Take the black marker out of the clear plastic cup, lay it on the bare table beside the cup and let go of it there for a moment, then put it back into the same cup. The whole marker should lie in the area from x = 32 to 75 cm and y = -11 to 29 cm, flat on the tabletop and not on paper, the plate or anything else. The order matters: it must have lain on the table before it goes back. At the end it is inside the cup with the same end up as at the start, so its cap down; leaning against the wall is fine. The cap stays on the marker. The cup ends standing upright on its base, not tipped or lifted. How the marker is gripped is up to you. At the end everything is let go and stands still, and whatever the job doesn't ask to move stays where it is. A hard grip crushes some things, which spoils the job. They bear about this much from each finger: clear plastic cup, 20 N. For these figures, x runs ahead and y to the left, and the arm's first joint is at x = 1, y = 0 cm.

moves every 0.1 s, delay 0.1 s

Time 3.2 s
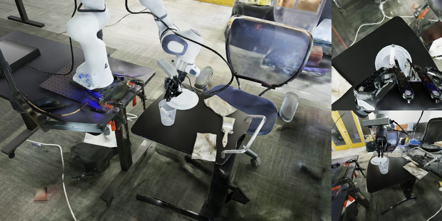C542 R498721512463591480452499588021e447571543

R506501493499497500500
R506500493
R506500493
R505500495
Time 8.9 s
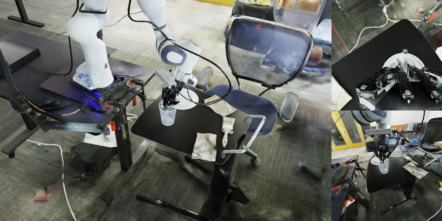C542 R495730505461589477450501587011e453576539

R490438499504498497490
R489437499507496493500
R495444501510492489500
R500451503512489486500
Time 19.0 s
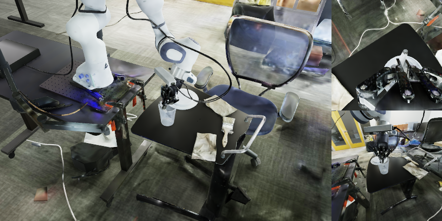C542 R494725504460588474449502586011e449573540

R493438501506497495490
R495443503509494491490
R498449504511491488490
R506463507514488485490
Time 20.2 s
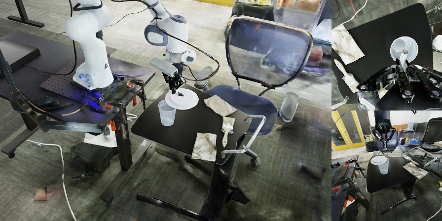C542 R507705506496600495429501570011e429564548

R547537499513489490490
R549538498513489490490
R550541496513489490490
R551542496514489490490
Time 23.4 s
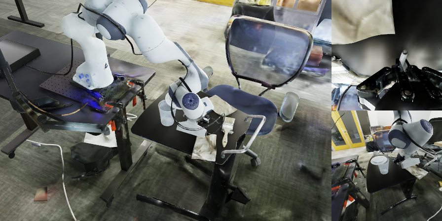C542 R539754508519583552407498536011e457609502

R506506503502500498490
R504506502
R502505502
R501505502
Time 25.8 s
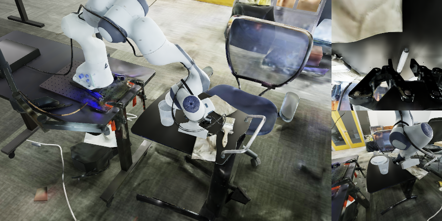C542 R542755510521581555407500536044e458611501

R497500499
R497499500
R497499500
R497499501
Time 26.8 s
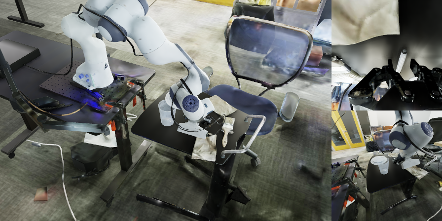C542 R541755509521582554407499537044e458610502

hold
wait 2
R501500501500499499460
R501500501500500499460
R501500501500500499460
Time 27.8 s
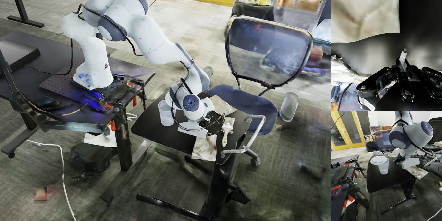C542 R541754509520582554407500536011e458610502

R500501500501500500489
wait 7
R502501500
R502501500
R502501500
R502501500
R502501500
R502501500
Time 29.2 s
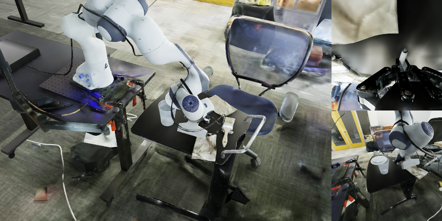C542 R540754509520581555407499536011e458610502

R502492499498500500490
R502483499
R500468497492499502490
R498452494486499505490
R489438492480500507490
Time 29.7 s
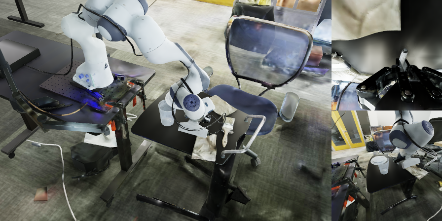C542 R541752509520582554406500535011e458608503

R480430494475500509490
R467426496472500510490
R457425498471501511490
R448425498470502510490
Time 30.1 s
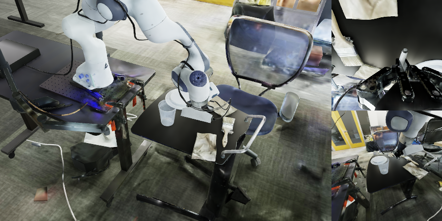C542 R540737507512592537405499532011e456593514

R457442498478503507490
R454442498479504505490
R450443495478504505490
R444439492475504506490
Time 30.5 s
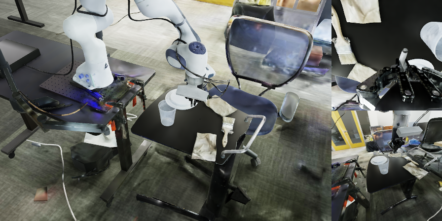C542 R530722507503599516405497532011e449577531

R441437493474503506490
R440437494474503506490
R446448497478503504490
R456461499483504503490
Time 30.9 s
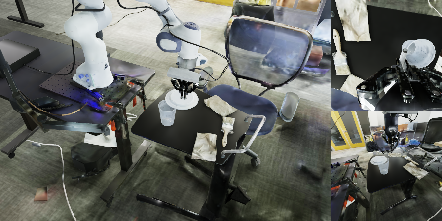C542 R516708503494599491405497532011e438567542

R465473501487504501490
R473481501490503501490
R479485501492503500490
R483487502494503499490
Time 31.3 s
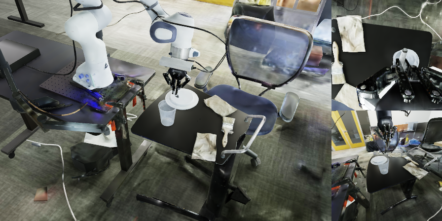C542 R507702501490597477406498533011e430563548

R485489502494503499490
R485490503494503500490
R485492503493503500490
R486492504493502500490
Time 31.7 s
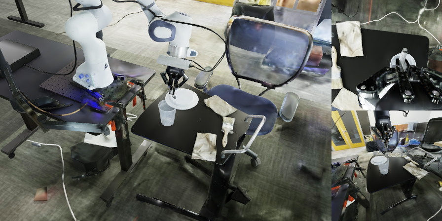C542 R504702500488595472406498533011e428563549

R489492505495502499490
R491491506497502498490
R493490506498503498490
R494489505498503498490
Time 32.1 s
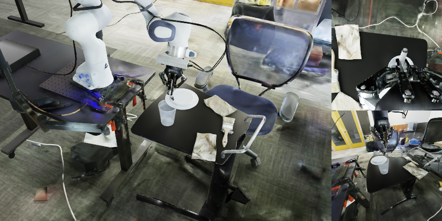C542 R503702500486594468406498533011e428563550

R495489505499502498490
R495490505499502498490
R495491505
R496493504
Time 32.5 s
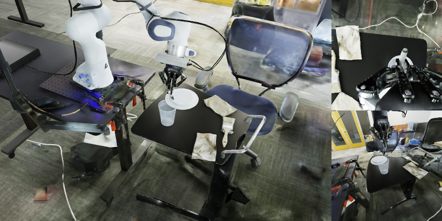C542 R502701501487594467406499534011e427562550

R497496503
R498499501
hold
R501503500
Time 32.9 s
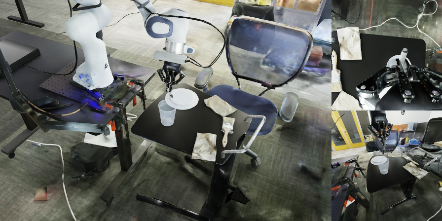C542 R501699501488593466406500535011e424562552

R502503501
R503503501
R503503501
R503503500
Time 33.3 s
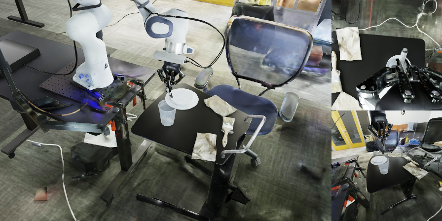C542 R501699501487594467407500536011e424562552

R502503500
R502502499
R503501499
R503500499
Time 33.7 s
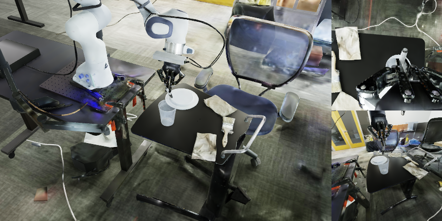C542 R500700502487594467407499536011e424562552

R503500499
R502500499
hold
hold
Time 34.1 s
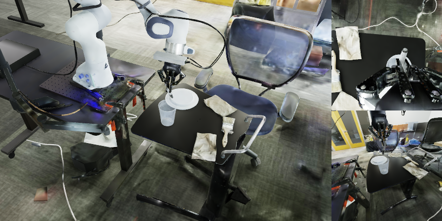C542 R501700502487594467407499536011e425562552

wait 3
R497503499497500500490
R494506498494500502490
R490520499489500503490
R487532501485501505490
R488543506486501505490
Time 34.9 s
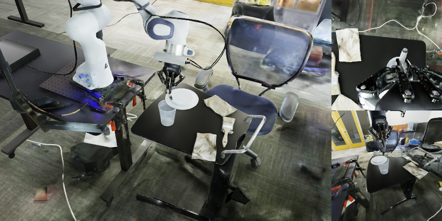C542 R500702501486592463406500535011e427563551

R492549509489501504490
R496542507492501502490
R501539504495501501490
R505535502496501499490
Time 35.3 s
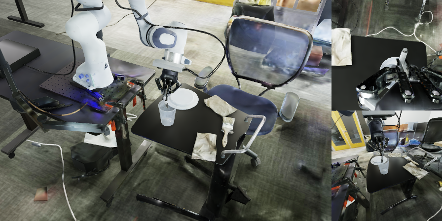C542 R496715504481587455406498535011e437566546

R508532501497501498490
R507528501497500498490
R507524501
R506519500
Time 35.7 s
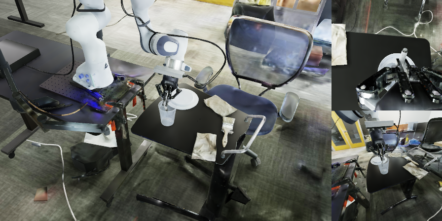C542 R497724505480587454407497536011e445570543

R506516499498500498490
R505513498498500498490
R505511498498500497490
R504511499498499497490
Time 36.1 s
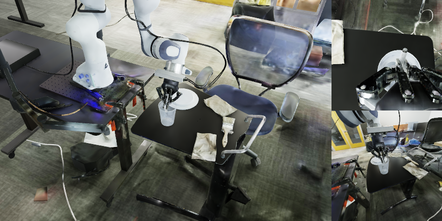C542 R497729505479586454407497536011e449573541

R504511499498499497490
R503509499498499498490
R503506499498500498490
R504503499498500498490
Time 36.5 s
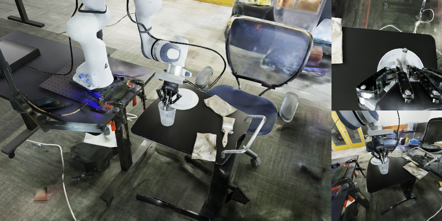C542 R497731505480586454407497536011e451575540

R504501499498500497490
R503500499498500497490
R503500499498499497490
R502500499
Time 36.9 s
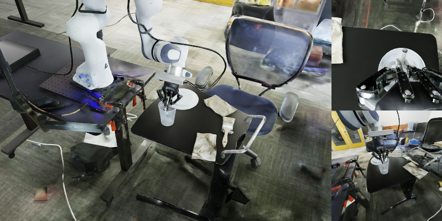C542 R498732505480586454407498536011e452575539

hold
hold
hold
R498500501
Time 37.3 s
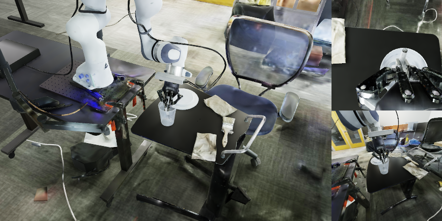C542 R499732505482586452407500536011e452575539

R498500501
R498500501
hold
hold
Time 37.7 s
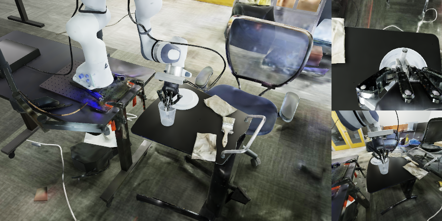C542 R498733505482586453407500536011e452575539

hold
R500499500500500500514
R500499500500500500511
R500499500500500500511
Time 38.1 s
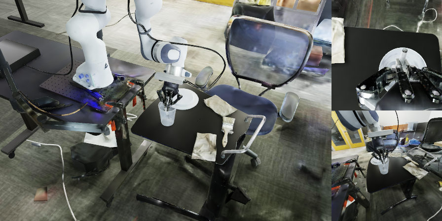C542 R498733505482586453407500536011e452575539

hold
hold
hold
hold
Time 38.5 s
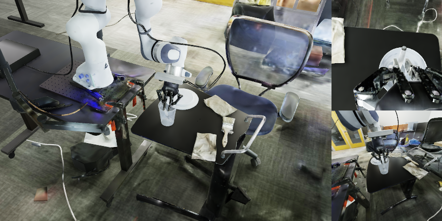C542 R498733505482586453407500536021e452575540

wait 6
R501493501
R501487503
R502472507
R502459511
R502446515
R500437517
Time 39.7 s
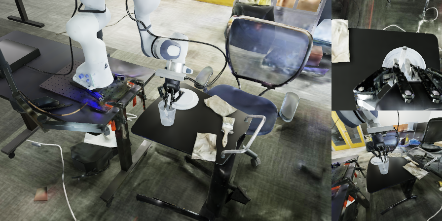C542 R500727506483587453407502536021e448572542

R498440516
R495446515
R493464510500500503500
R491480507500500503500
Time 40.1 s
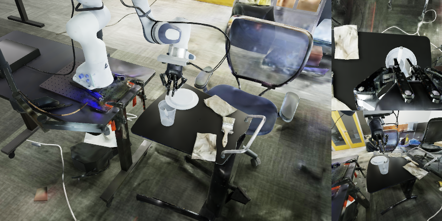C542 R503712510484587453407503536021e437566549

R491493504500500504500
R492499503501500504500
R494501503501501504500
R495500503501501504500
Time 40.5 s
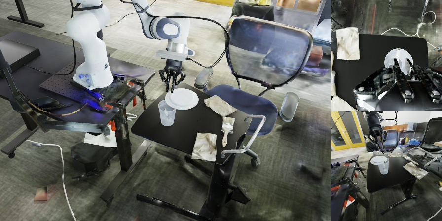C542 R502707510484586452407503535021e432564552

R497500503
hold
hold
R503499498
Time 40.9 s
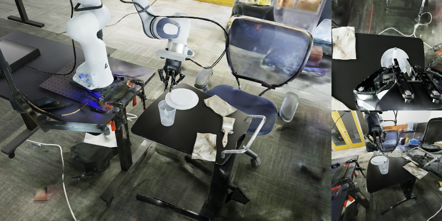C542 R500707512482586452407500536021e432564552

R503500498
R502500498
R501501499
R500502499
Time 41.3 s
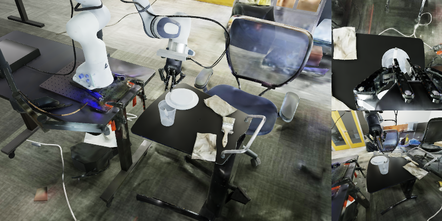C542 R501706511481586452407500536021e432564552

R500502500
R500502500
R500502500
R501502500
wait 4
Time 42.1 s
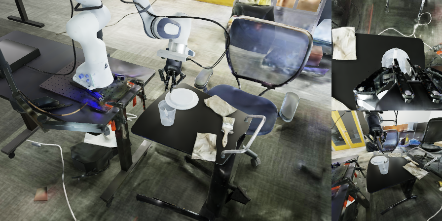C542 R501707511481586453407499536021e433564551

hold
hold
hold
hold
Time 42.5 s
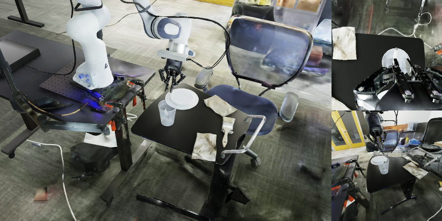C542 R501707511481586453407499536021e433564551

hold
hold
hold
hold
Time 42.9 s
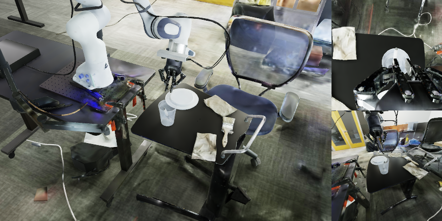C542 R501707511481586453407499536021e433564551

hold
hold
hold
hold
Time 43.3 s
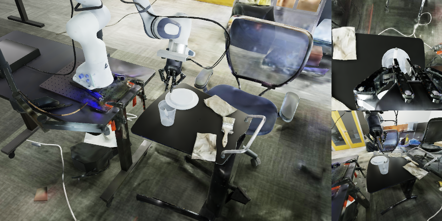C542 R501707511481586453407499536021e433564551

done
